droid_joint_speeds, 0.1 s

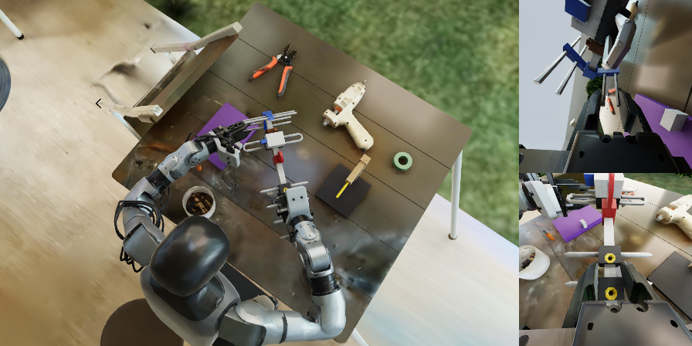R joints -59 -54 31 -19 77 51 1, 315 -23 103, 47 69 -55, 78 -62 -11, 30. L joints -29 46 -7 3 27 -8 -19, 403 175 100, 91 -38 -18, -26 -19 -95, 24. Camera 51 -151 1237, 23 19 -96, 61 -79 -1

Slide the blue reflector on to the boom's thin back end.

[0.00, 0.00, 0.00, 0.00, 0.00, 0.00, 0.00, 1.00, 0.12, -0.08, -0.02, -0.29, 0.09, 0.22, -0.02, 1.00]
